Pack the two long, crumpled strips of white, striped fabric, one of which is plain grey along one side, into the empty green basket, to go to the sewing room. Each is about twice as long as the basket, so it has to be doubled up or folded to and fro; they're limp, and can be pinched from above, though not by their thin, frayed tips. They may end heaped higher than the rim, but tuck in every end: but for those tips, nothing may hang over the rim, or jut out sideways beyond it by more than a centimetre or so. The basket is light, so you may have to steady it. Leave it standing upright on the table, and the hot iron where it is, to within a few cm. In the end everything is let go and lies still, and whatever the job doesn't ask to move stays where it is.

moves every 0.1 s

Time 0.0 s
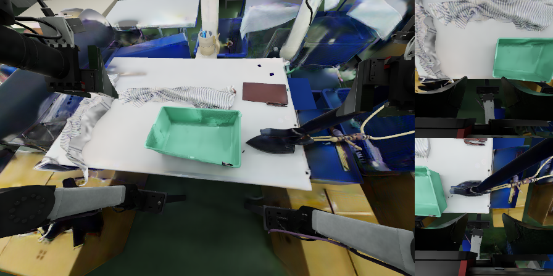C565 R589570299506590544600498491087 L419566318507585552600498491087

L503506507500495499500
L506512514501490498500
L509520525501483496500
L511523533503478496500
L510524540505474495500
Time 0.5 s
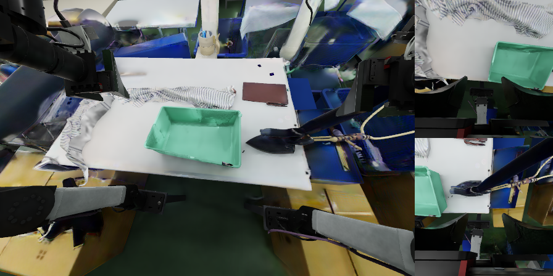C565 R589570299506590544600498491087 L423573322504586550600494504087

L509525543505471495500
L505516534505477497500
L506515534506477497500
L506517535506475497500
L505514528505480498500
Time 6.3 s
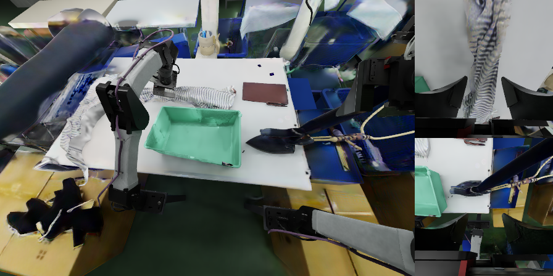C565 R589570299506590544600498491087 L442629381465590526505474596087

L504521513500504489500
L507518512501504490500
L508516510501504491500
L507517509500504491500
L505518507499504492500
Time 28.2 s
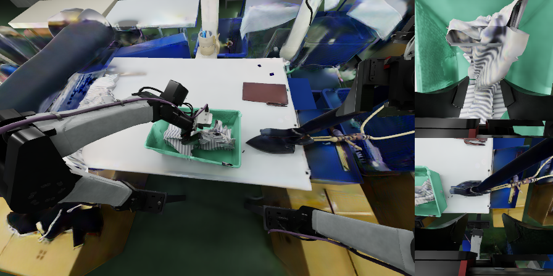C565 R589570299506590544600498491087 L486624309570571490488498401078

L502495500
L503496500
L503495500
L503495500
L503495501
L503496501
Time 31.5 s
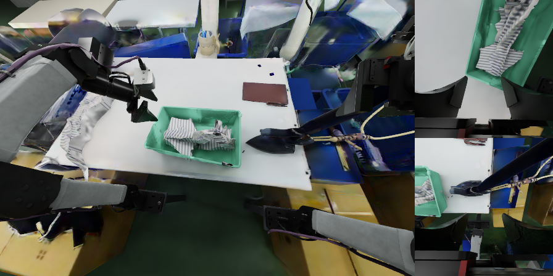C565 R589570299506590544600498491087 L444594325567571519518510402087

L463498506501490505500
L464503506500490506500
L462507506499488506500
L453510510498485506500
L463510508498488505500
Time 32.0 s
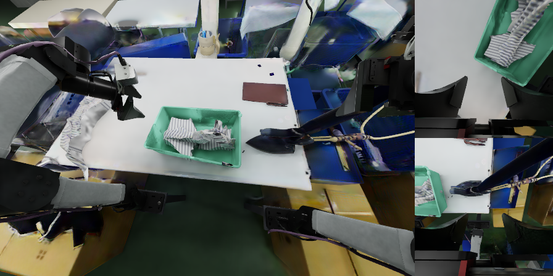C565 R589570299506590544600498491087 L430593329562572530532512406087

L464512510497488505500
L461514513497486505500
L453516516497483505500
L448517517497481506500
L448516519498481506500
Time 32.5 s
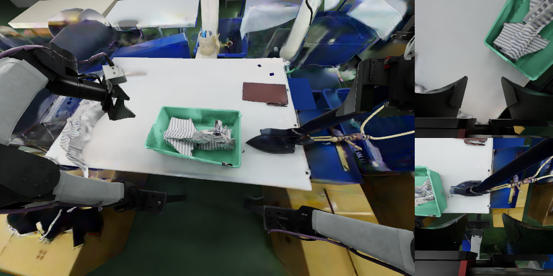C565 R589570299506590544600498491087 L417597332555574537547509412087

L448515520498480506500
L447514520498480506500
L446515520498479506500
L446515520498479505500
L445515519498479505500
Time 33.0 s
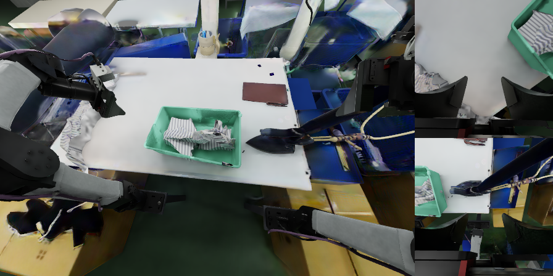C565 R589570299506590544600498491087 L400601337545577546565508424087

L444515519498479505500
L445515519498479506500
L445515519498479506500
L444515518498478506500
L443515518498478506500
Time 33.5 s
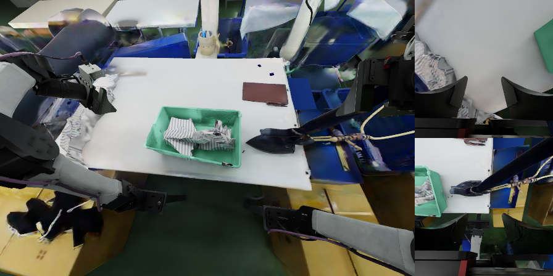C565 R589570299506590544600498491087 L383605343532579553579509439087

L442515517498478505500
L442515518498478505500
L442516517498477505500
L442516516497477506500
L442516515497477506500
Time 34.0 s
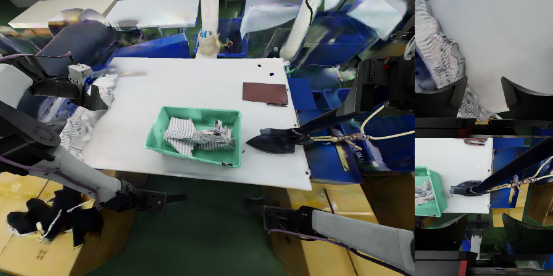C565 R589570299506590544600498491087 L365609349518581556590509458087

L442515515497477506500
L441516514498477505500
L441517514497476505500
L444517512497477505500
L456514508497481504500
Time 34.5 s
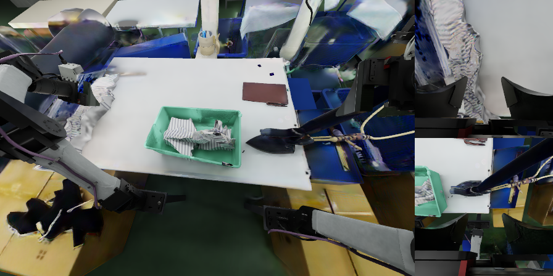C565 R589570299506590544600498491087 L348613356504582557597511477087

L462514505497483504500
L465512503498484504500
L466513502497485503500
L468515501497486503500
L471515500496487502500
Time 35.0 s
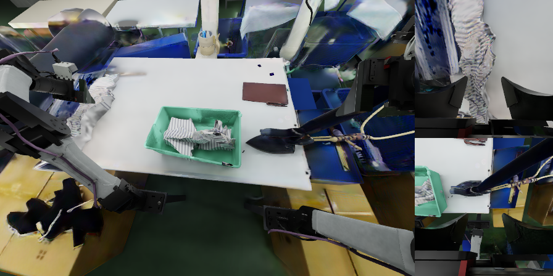C565 R589570299506590544600498491087 L339614359495581558598514488087

L476516496496488502500
L479515496496489501500
L480515495495490501500
L479515496496490501500
L480516495495490501500
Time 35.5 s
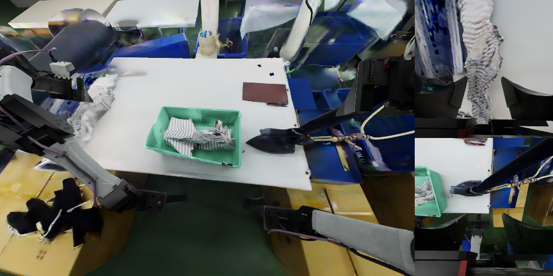C565 R589570299506590544600498491087 L335614361492581558599515493087

L484517492495491501500
L486515493495492501500
L488514492495492501500
L488514492496493501500
L488514493496493501500
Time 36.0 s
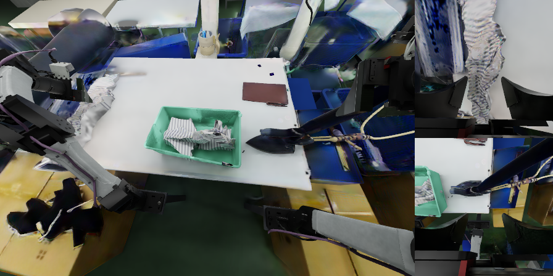C565 R589570299506590544600498491087 L334615361490582557599515495087

L488514493496493501500
L490514494496494501500
L492511496497496500500
L495506499
L498501501
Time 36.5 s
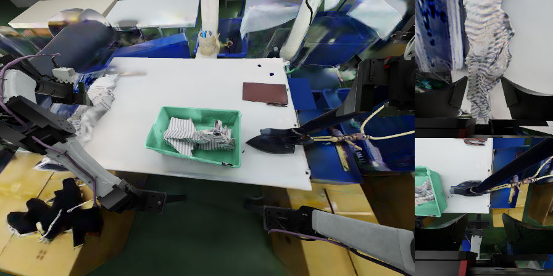C565 R589570299506590544600498491087 L331620358488584552599514500087

L499495502
L500493502
L500493502
L501496501
L501496501
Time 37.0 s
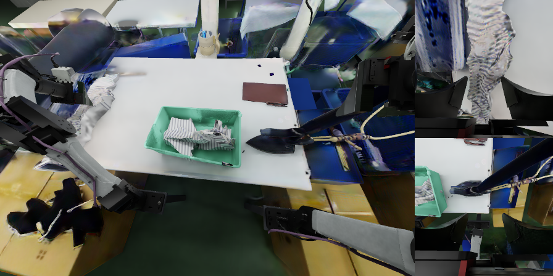C565 R589570299506590544600498491087 L331619359487584553599515501087

L502498501
L502498500
L501498500
L502498500
L499498495
L497499489501502500500
L496512493
L496520498
L496516508504503503500
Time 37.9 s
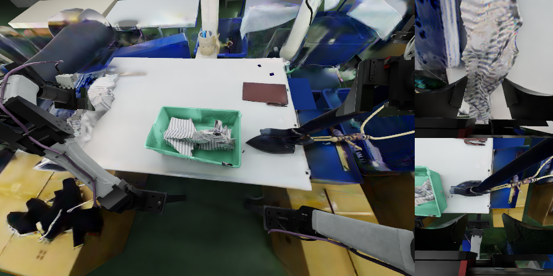C565 R589570299506590544600498491087 L330626355489586549599512502087

L497512514505504504500
L497511515505504504500
L498510514504503503500
L499514512503503502500
L500517509502503501500
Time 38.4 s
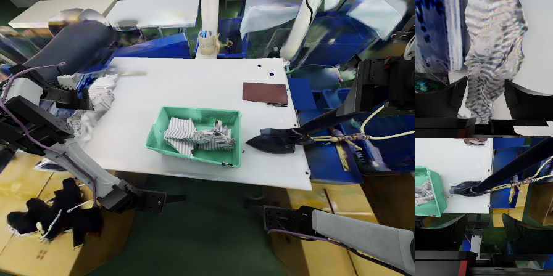C565 R589570299506590544600498491087 L328627357486584553599516502087

L502521508501503500500
L503523507500503500500
L503524508500503499500
L503525508500503499500
L504524507500503499460
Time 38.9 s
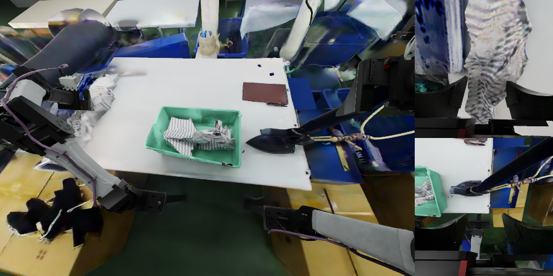C565 R589570299506590544600498491087 L327630358485583553599516502080

L504520506500503499460
L505517506500503499460
L505516506500503499460
L505516506500503499460
L505516506500503499460
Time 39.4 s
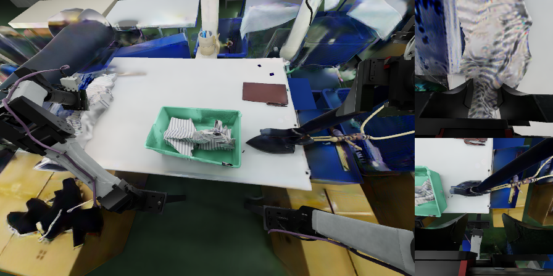C565 R589570299506590544600498491087 L327631358485583553599516502048

L505515505500503499460
L506511504
L506507504
L506507503
L506506501
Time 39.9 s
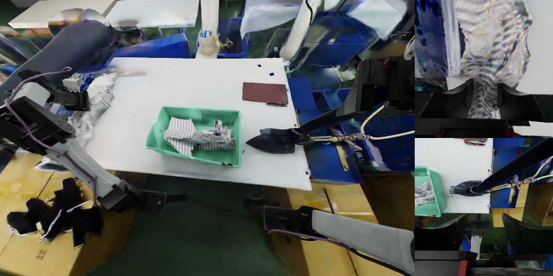C565 R589570299506590544600498491087 L327633360485582555599517501048

L505506500
L505506499
L505506498
L505506497498500498490
L504506497498500498490
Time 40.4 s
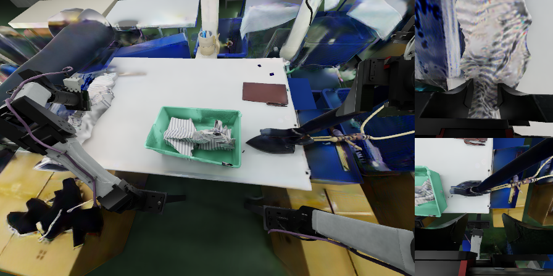C565 R589570299506590544600498491087 L327633360485582555598517500048

L504505497498500498490
L504505496497500498490
L504505496498499498490
L504505496498499498490
L510491493501500498490
L515476490505502498490
L524453486509503498490
L530433484513505498490
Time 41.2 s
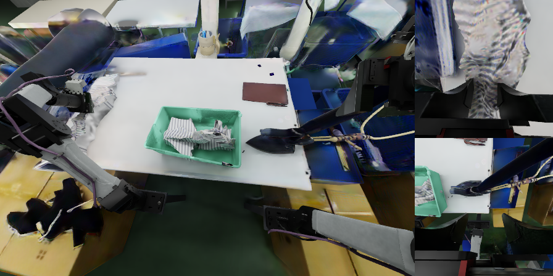C565 R589570299506590544600498491087 L333633357491582556599513497047

L530412488517506501490
L514414497517504504490
L499422504516502507490
L504420501516503507490
L516414495516505507490
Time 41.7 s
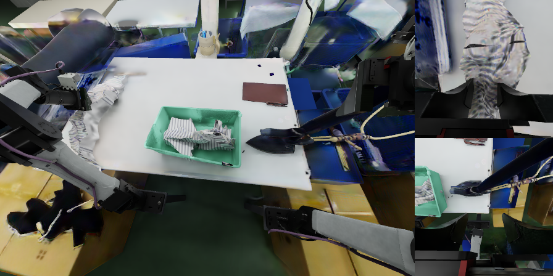C565 R589570299506590544600498491087 L343622354498578563599509492047

L514417494515504507490
L506423497514503508490
L511420496515504508490
L520416491514506507490
L517422491513505507490
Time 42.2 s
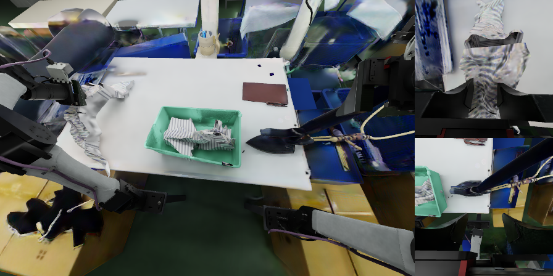C565 R589570299506590544600498491087 L350607353502573569599510487047

L510429493513504507490
L514424491514504507490
L522417487514506507490
L519421488513505507490
L512427491513503508490
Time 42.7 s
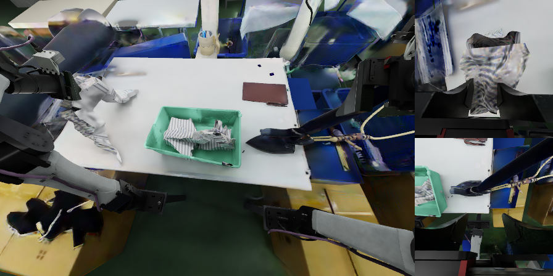C565 R589570299506590544600498491087 L358595351507569572597511480047

L516419491515504508490
L510428492514503508490
L522414488516506508490
L517418490516505509490
L512426491515503509490
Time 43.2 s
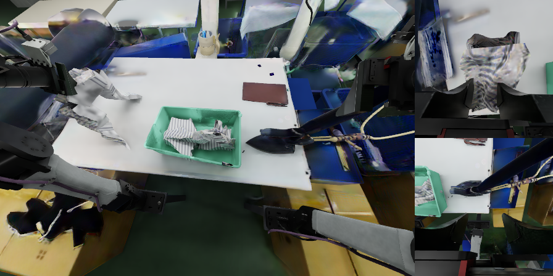C565 R589570299506590544600498491087 L364586350512565575596511475047

L520421488516505508490
L516430488514504508490
L532422484516508507490
L526427486516506508490
L539422482517509507490
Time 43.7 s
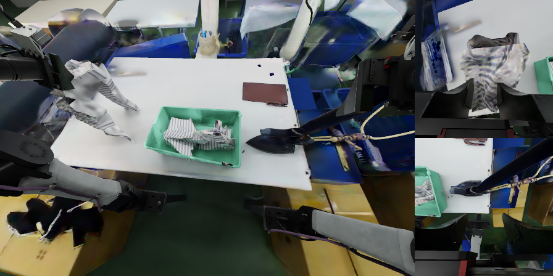C565 R589570299506590544600498491087 L373577348518561577594512468047

L528431484516507507490
L532434483515508506490
L534436482515509505490
L540435480515510505490
L531438482515507506490
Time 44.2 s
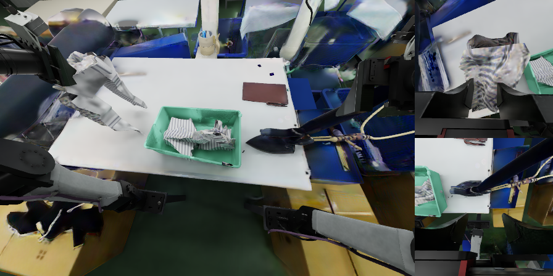C565 R589570299506590544600498491087 L386570346529558576590511457046

L521441483515504506490
L523441482515505506490
L531440481515507505490
L541437479516510505490
L532439480516508505490
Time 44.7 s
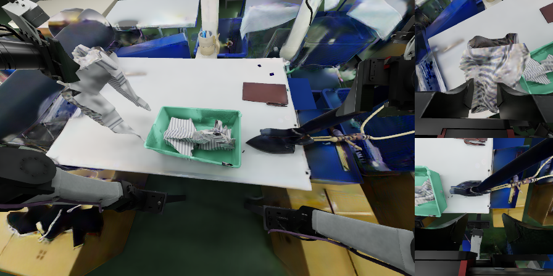C565 R589570299506590544600498491087 L397564344538554575585511449046

L521443481516505506490
L523444480516505505490
L532444478515507504490
L543440476516510504490
L535441476516508504490
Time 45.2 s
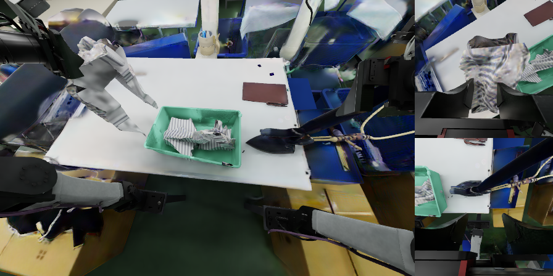C565 R589570299506590544600498491087 L408558341546551573580513441046

L534440475517507503490
L535441475516507502490
L540442474516509502490
L534444475515507501490
L528446474515505501490
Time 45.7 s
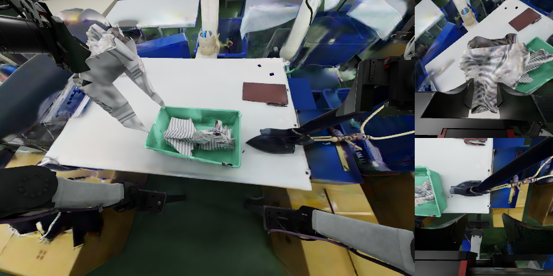C565 R589570299506590544600498491087 L421551339556547569571516432046

L523449475514503500490
L522450476514503500490
L520451476514503500490
L516452477514502500490
L513453477513501500490
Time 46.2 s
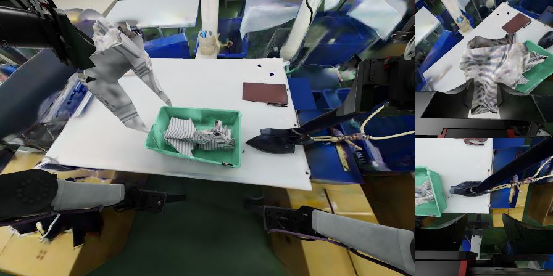C565 R589570299506590544600498491087 L429548337561545566567517427046

L511454477513500500490
L510454477513500500490
L510456478513500500490
L510456478513500500490
L507457478513500501490
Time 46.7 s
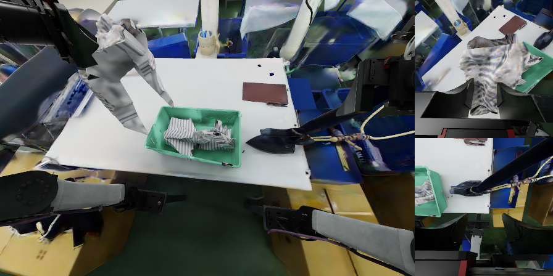C565 R589570299506590544600498491087 L433546336563544564564516425046

L504457479513499501490
L501458479513498501490
L501461480513498501490
L501462481512498501490
L501462481512498501490
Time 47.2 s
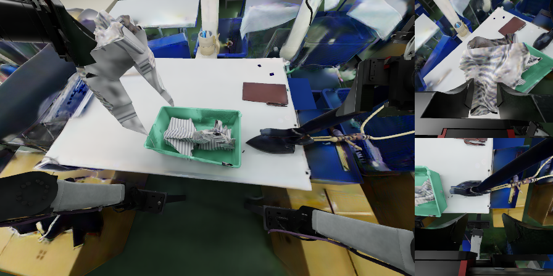C565 R589570299506590544600498491087 L433543335563543565564519425046

L501465482512498501490
L500475485509498500490
L498487493505498500490
L497497504
L496503510
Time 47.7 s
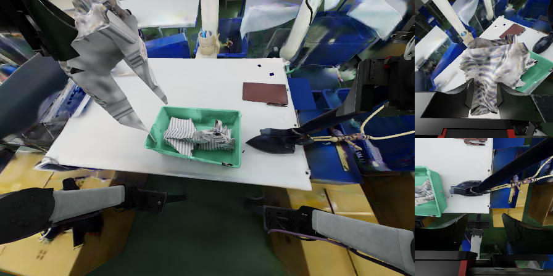C565 R589570299506590544600498491087 L435535329563536569564526428046

L496504510
L496503509
L497501506
L497501504
L498501502
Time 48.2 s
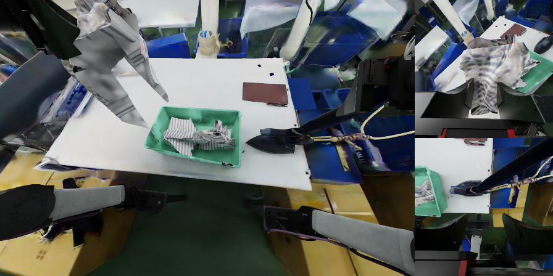C565 R589570299506590544600498491087 L435535331563536569565526428046

L498502501
L499502501
L499502501
L499503501
L499502500
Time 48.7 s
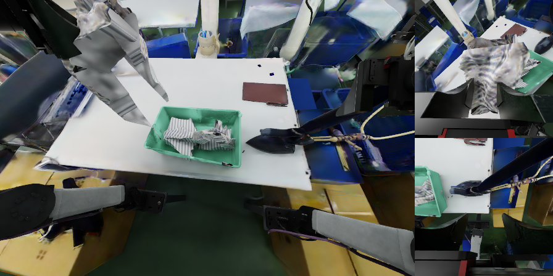C565 R589570299506590544600498491087 L434535331562536569565526428046

L499502500
L499502500
L499502500
hold
hold
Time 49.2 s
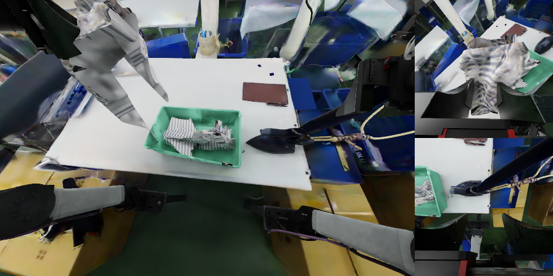C565 R589570299506590544600498491087 L434535331562536569565526428046

hold
hold
hold
hold
hold
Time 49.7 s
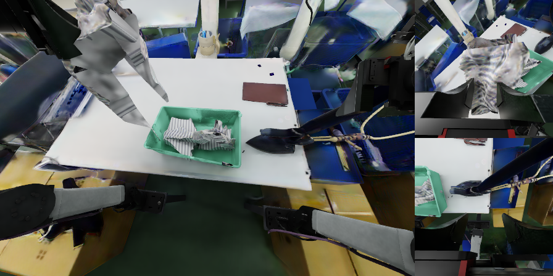C565 R589570299506590544600498491087 L434536331562537569565525428046

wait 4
L513501495500506499490
L526503491500511499490
L539504487500517499490
L550502482502521498490
L548498480503521498490
L548498479504522497490
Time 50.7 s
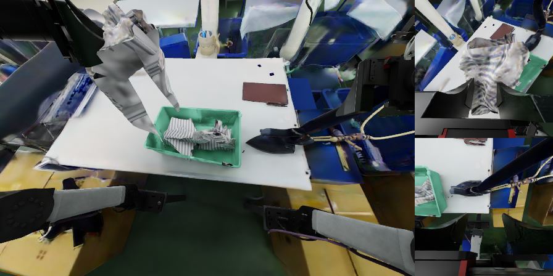C565 R589570299506590544600498491087 L446541329572539557553522418046

L549494478505522497490
L549494478505522497490
L550494477506521497490
L549495478506521497490
L550497477505520497490
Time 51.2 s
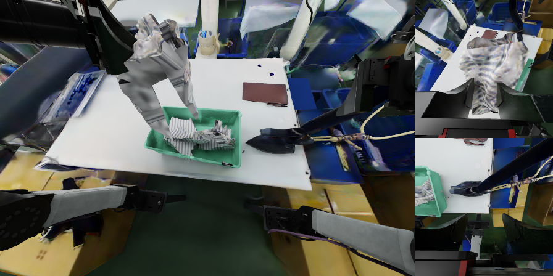C565 R589570299506590544600498491087 L463543323584538540534522408045

L538494482505516497490
L537496483504514497490
L539497483504513498490
L547501481503515498490
L536499485502511499490
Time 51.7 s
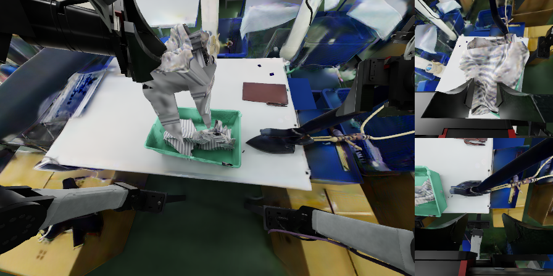C565 R589570299506590544600498491087 L479545317590537524516525404045

L532506490501509500490
L532514493501509501490
L539522492500512503490
L531519495499509503490
L523524499501509504490
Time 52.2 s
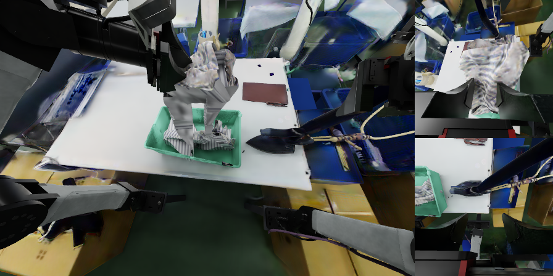C565 R589570299506590544600498491087 L490551314591539513503523403045

L516531500503510505490
L516539498503512507490
L515530498503511506490
L508532498503511507490
L501535498504510509490
